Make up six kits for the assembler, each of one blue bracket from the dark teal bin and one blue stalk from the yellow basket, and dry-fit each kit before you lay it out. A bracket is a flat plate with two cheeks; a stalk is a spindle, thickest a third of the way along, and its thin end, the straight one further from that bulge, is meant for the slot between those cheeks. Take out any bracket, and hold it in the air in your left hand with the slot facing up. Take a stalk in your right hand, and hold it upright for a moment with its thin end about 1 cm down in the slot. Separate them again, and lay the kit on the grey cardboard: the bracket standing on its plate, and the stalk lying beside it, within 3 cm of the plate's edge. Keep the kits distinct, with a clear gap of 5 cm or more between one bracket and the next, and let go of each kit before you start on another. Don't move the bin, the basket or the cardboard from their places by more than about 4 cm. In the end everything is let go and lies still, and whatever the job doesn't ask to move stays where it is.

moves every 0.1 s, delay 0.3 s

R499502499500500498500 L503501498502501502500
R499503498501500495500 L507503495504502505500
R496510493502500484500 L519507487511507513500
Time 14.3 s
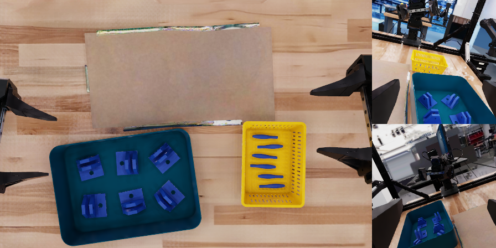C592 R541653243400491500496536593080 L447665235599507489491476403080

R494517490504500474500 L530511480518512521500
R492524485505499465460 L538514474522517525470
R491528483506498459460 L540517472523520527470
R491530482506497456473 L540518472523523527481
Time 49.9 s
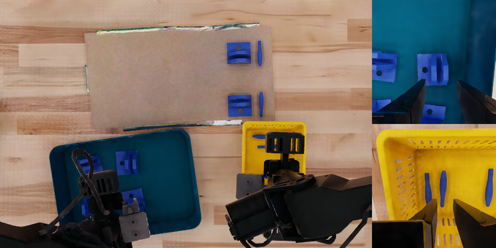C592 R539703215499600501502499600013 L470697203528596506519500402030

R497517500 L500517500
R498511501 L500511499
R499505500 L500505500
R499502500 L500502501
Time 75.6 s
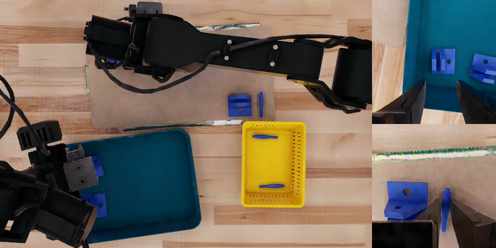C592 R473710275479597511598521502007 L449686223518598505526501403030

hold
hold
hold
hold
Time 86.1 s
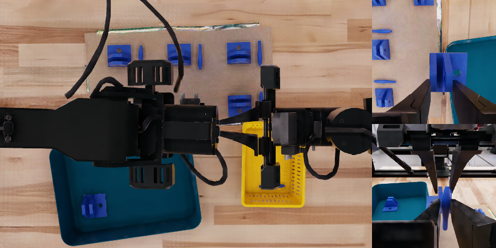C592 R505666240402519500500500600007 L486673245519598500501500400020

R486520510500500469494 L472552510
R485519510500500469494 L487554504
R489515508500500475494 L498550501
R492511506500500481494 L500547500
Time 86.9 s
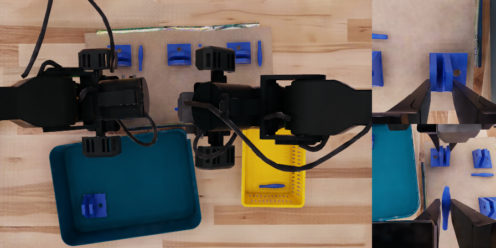C592 R496680247441580500500500600007 L465703252518598501503500400020

L500501500500500500507
hold
hold
hold
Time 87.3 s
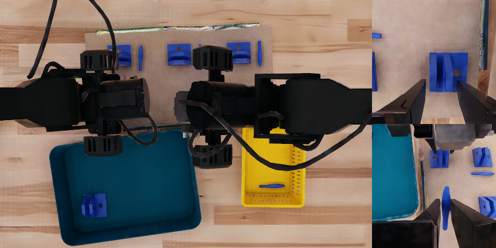C592 R496680247441581500500500600007 L464706252518598501503500400030

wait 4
L500491499
R500500499500499499494 L500482499
R496504500504493498494 L498467489499494500500
R493509500507488496494 L492459479498488501500
R488517500513477493494 L488461458498476502500
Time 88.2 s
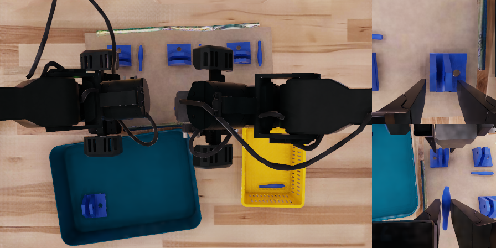C592 R496681247441581500500500600007 L465704252518598501503500400030

R484522500517469491494 L483469442497468503500
R482526499519462491494 L481483433497463503500
R481526499518461491494 L481495434498462503500
R481526500516459491494 L482500435499463503500
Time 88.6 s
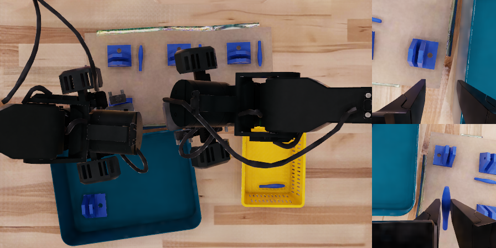C592 R493686247447585498477488597007 L462689240515599503525499403030

R481526500515459491494 L482500434499463502500
R481526500513458492494 L486500449500471501500
R480526499512458493494 L489500464500479501500
R482523500510462494494 L495500483500490501500
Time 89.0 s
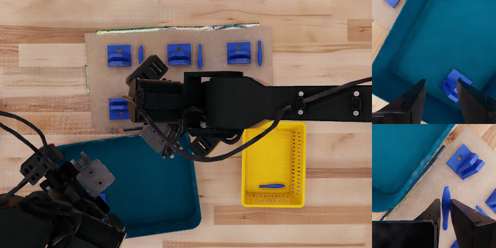C592 R487697248461592493428474564007 L455686213510599509570500428030

R485521500508467495494 L499500494
R491515500504479497494
R495513499502488498494
R498508500500497499494
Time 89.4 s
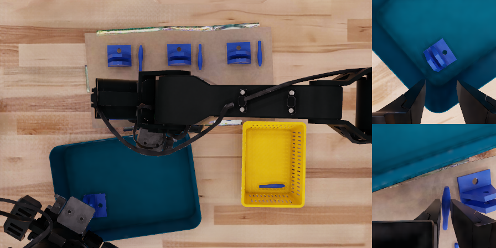C592 R480707249475596490404476512007 L452686201506599512586501448030

R499504500
R500503501500500500514
R500501500500500500506
hold
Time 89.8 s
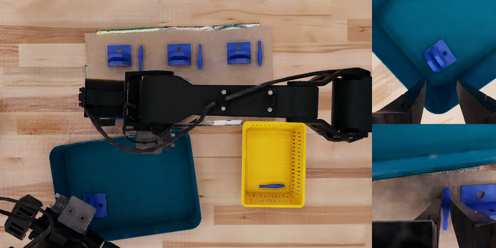C592 R479711249479597489402479497007 L452686201506599512586501448030

hold
hold
hold
hold
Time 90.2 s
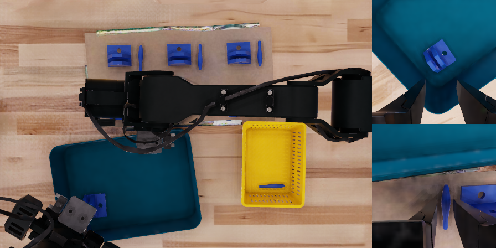C592 R479711249479597489402479497013 L452686201506599512586501448030

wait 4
R500491500 L500503500500495500500
R500481500 L500507500500489500500
R506467497501495500500 L500513500501478500500
R513458493502491500500 L500518500502470500500
R530460483504479500500 L500520500502466500500
R544467475505469500500 L500519500502467499500
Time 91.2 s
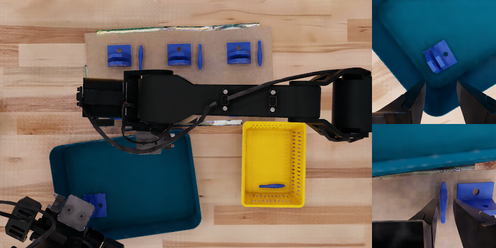C592 R479707249480597489402479497013 L452688201505599513590501457030

R555484468506460499500 L500513500502477499500
R559496466506457499500 L500507500501487500500
R561502465505456499500 L500503500501496500500
R561502465504456500500
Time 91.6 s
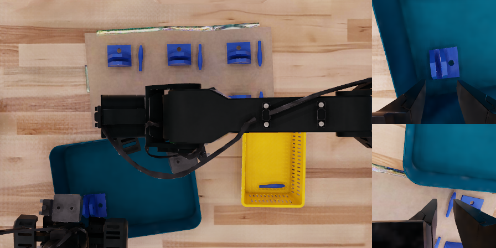C592 R492692243484598488409480464013 L452696201500598518600500499030

R561501465503456501500
R562501465502456501500
R556507468501459500500
R551512471500463500500
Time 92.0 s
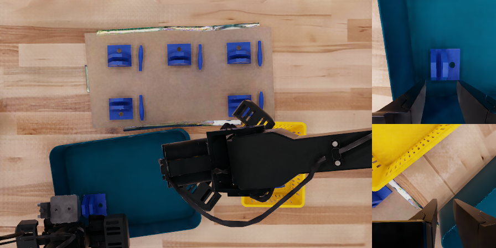C592 R515691230493599486446485417013 L452697200499598519600500506030

R534523481499476500500
R519530489500486501500
R507525496500495501500
R503517499
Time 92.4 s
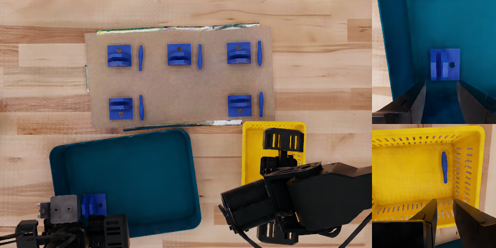C592 R536695218501599485497485401013 L452697200499598519600500506030

R500507500
R500502500
hold
hold
